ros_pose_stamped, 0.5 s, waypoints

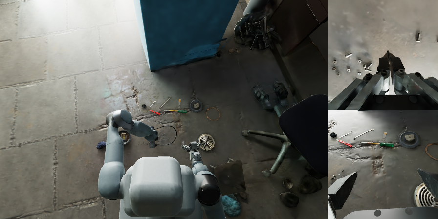R 296 -216 228, 80 11 -59, 14 -99 2, 101. L 315 81 28, 1 0 -100, -7 100 0, 3. Camera 77 -24 1554, 33 0 -94, 0 -100 0
right_pose: {position: {x: 0.2956, y: -0.2160, z: 0.2278}, orientation: {x: -0.888, y: -0.069, z: -0.454, w: 0.024}}
right_gripper: {position: 0.1014}
left_pose: {position: {x: 0.3148, y: 0.0810, z: 0.0285}, orientation: {x: -0.037, y: 0.999, z: 0.002, w: 0.007}}
left_gripper: {position: 0.0028}

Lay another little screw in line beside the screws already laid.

left_pose: {position: {x: 0.2888, y: 0.0943, z: 0.0231}, orientation: {x: -0.002, y: 1.000, z: 0.004, w: 0.004}}
left_gripper: {position: 0.0000}
